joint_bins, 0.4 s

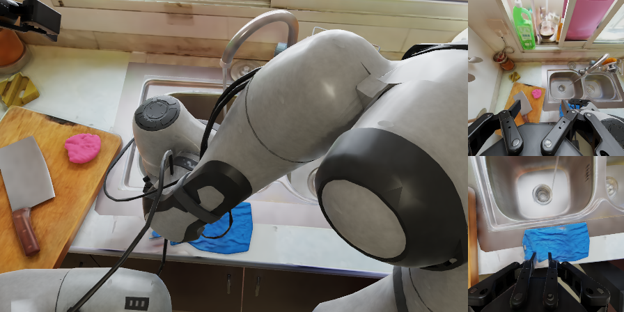R joints 4 9 46 -147 -15 153 68, 275 139 83, 1 -1 -100, -11 -99 1, 29. L joints 5 -57 14 -144 3 115 15, 349 335 496, 48 -3 -88, -2 -100 2, 88. Camera -106 -6 973, 50 4 -86, 9 -100 0

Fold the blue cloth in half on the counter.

144 143 115 138 110 129 146 84 128 128 128 127 128 128 128 255
